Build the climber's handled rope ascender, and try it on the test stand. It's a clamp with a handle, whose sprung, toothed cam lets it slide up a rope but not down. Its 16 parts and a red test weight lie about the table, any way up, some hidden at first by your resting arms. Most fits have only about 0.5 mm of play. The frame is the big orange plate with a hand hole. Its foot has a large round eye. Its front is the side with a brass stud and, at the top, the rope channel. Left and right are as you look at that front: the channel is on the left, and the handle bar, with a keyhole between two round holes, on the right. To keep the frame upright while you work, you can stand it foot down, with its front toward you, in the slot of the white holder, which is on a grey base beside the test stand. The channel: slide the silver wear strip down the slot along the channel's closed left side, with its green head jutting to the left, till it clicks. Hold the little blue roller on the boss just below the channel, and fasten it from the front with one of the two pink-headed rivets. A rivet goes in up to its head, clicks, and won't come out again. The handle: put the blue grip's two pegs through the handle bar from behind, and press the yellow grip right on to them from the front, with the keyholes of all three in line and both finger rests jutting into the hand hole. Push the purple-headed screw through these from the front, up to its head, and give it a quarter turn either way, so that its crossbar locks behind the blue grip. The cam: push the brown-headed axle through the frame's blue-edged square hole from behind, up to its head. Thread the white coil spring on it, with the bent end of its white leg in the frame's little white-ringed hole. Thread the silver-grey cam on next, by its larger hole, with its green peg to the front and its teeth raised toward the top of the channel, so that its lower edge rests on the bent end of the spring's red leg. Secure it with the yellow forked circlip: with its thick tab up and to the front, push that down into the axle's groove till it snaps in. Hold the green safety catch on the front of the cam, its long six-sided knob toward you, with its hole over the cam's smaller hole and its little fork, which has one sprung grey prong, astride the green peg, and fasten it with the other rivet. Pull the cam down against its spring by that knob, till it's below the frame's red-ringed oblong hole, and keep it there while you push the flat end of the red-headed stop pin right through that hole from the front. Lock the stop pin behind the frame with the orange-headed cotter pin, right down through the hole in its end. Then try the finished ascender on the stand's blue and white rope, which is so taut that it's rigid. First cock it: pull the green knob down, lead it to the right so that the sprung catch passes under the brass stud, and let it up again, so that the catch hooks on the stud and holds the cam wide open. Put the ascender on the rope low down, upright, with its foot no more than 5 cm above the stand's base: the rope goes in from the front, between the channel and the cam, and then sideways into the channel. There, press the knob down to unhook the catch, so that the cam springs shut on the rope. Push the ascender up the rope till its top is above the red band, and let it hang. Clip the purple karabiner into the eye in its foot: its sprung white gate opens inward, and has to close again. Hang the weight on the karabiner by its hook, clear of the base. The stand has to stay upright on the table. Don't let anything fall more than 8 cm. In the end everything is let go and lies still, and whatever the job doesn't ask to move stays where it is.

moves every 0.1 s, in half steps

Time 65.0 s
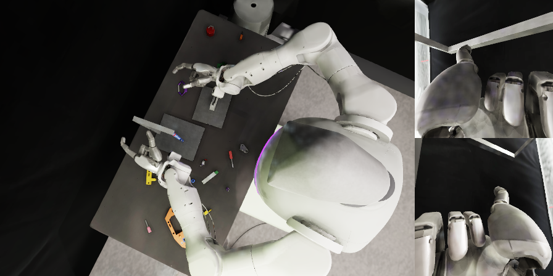C584 R477728335413497452542446427093e597685353 L439714278480488597408537486099e504686175

L500502500498502502500e500498498
L503508496489506507500e499490494
L505518491478512511500e496480487
L507530481468518516500e494472481
L504542468459520519500e495466477
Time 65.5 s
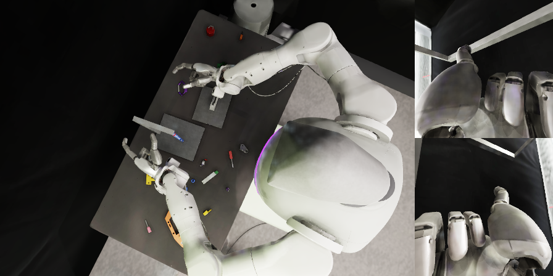C584 R477728335413497452542446427093e597685353 L440719275492506599404525490099e504681172

L500554452451520520500e497462473
L497568433443520519500e500460470
L491576412439518516500e502460468
L486578395437514516500e506460467
L480576380435510516500e508464467
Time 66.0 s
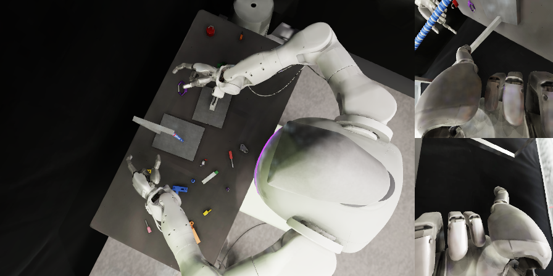C584 R477728335413497452542446427093e597685353 L439739253502559581400506499099e504671164

L481568372440508512500e510468469
L480558374446504509500e510472473
L482546391455502508500e509478477
L489530416467502506500e508486483
L493516449481500504500e506492489
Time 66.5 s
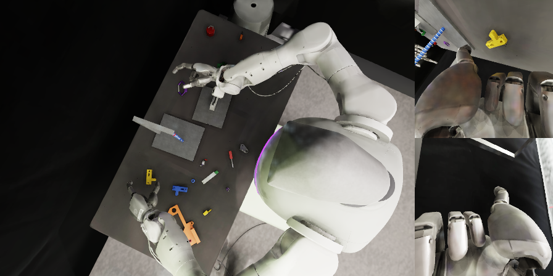C584 R477728335413497452542446427093e597685353 L435751226499587550400498502099e506665158

L497506479494500501500e503496496
hold
hold
hold
hold
L499504504500500500470
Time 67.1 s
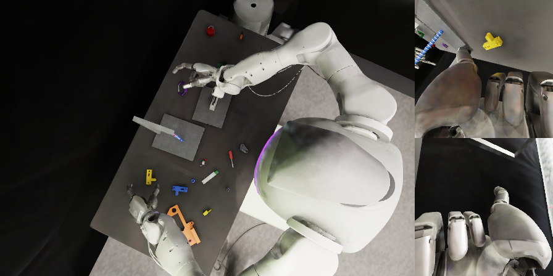C584 R477728335413497452542446427093e597685353 L435752225499587549400498502089e506665158

L499506506500500500470
L499508504500500500490
L499506504
L501506504
L499506504
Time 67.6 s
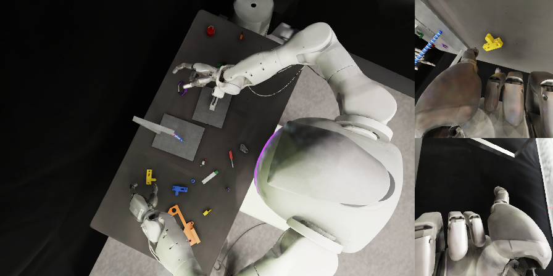C584 R477728335413497452542446427093e597685353 L434753226499587549400498502067e506666159

L499506504
L501506504
L499506504
L499506504
L499506504
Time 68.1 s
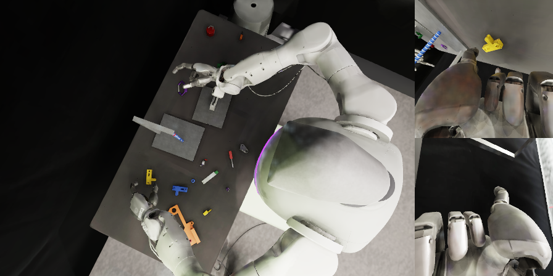C584 R477728335413497452542446427093e597685353 L434755227499587549400498502067e505666160

L499506504
L501506504
L502504502
hold
hold
hold
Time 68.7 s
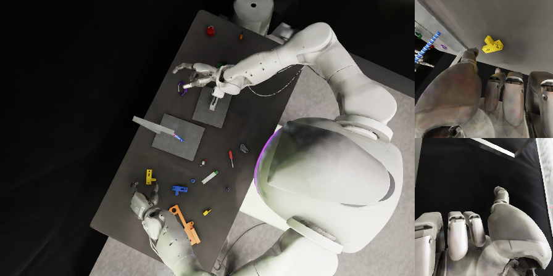C584 R477728335413497452542446427093e597685353 L435756227499587549400498502067e505667161

L502510502500500502489
L505518505500502500489
L507518505
L507518505
L505516505500502500500
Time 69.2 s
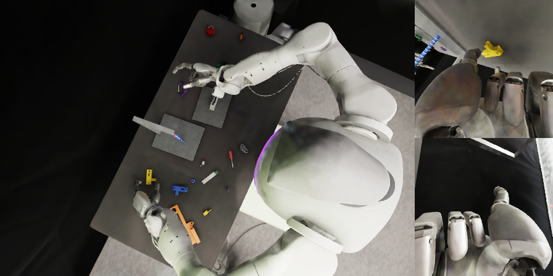C584 R477728335413497452542446427093e597685353 L436760228500587549400498503057e504669163

L503512504
L503510504
L503512504500502500500
L503512504
L503510504
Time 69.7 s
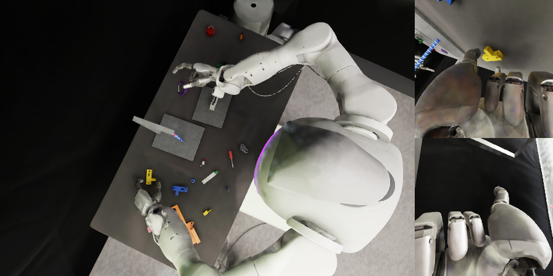C584 R477728335413497452542446427093e597685353 L437763230501587549400498504057e504671165

L502508502
L502508502
L502506502
L502506502500502500500
L502504502
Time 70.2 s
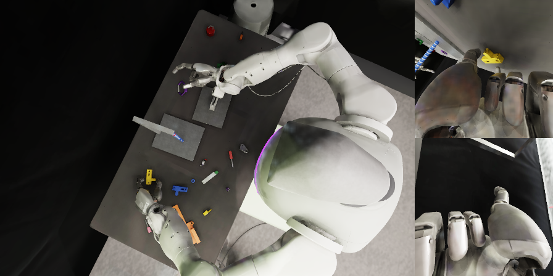C584 R477728335413497452542446427093e597685353 L437765230501587549400498505057e503672166

L502506502
L500506502
L499506504
L499506504
L502508502
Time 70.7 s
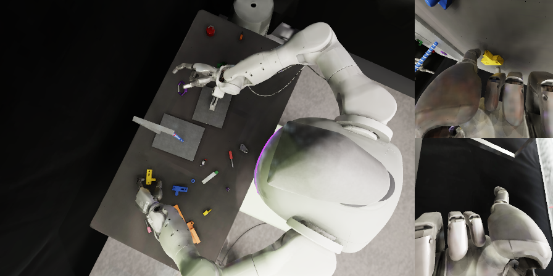C584 R477728335413497452542446427093e597685353 L437766231501587549400498505057e503673167

L502508502
L499506504
L499506504
hold
hold
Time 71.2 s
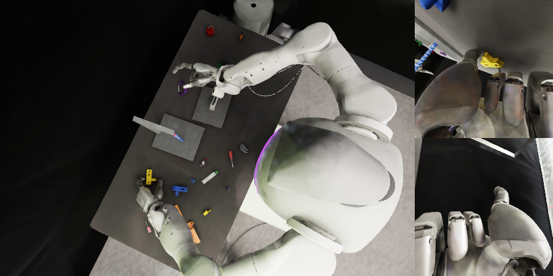C584 R477728335413497452542446427093e597685353 L437768231501587549400498505057e503674168

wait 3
L500502498
hold
L500502500
L500502500
L502504500
hold
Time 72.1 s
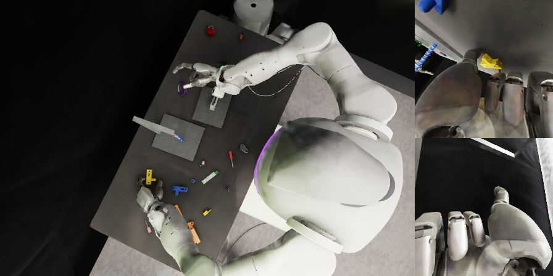C584 R477728335413497452542446427093e597685353 L437769231501587549400498505057e503675168

L500502500
L500504500
L500500500
hold
hold
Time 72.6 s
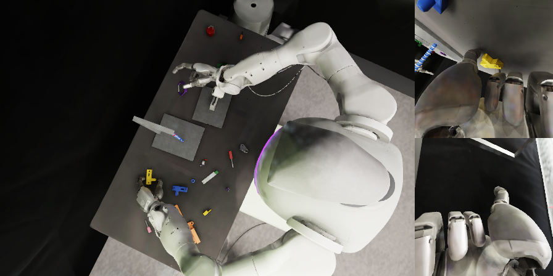C584 R477728335413497452542446427093e597685353 L437769232501587549400498505057e503675168

hold
hold
L500500500500500500460
L500500500500500500460
L498502498500500500462
L500502500500500500462
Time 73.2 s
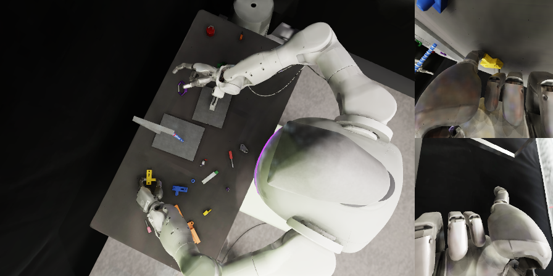C584 R477728335413497452542446427093e597685353 L437768232501587549400498506041e503675168

L500502500500500500462
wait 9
L502480500
L502456500
L498446498
L498448498
